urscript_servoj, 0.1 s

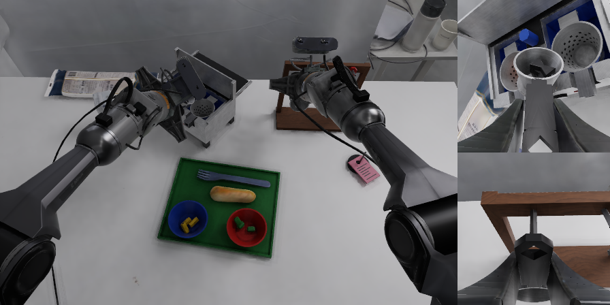R joints 32 123 -103 -21 36 32, 574 -180 161, 70 0 -71, -5 -100 -4, 20. L joints -24 116 -97 22 33 23, 528 105 158, 70 -8 -71, -65 -50 -58, 20. Camera 39 -18 722, 54 0 -84, 0 -100 0
servoj([0.5512, 2.1507, -1.8008, -0.3663, 0.6238, 0.5654]) # right
rq_move(207) # right
servoj([-0.4243, 2.0209, -1.6986, 0.3788, 0.5783, 0.3994]) # left
rq_move(207) # left

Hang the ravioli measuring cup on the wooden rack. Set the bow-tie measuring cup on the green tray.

servoj([0.5459, 2.1913, -1.8439, -0.3542, 0.6371, 0.5461]) # right
rq_move(255) # right
servoj([-0.4933, 2.0965, -1.8585, 0.5627, 0.7536, 0.4999]) # left
rq_move(255) # left
